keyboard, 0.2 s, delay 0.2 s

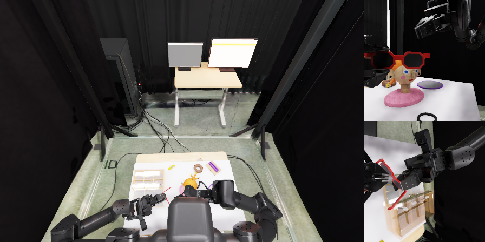R -2 989 296, -80 58 13, 13 -5 99, 0. L -91 1057 328, 93 0 36, 0 100 0, 30. Camera 1211, 2 73 68, 100 -2 0

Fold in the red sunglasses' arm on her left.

R> d10 f8 s8 k1 q2 l2 L> x11
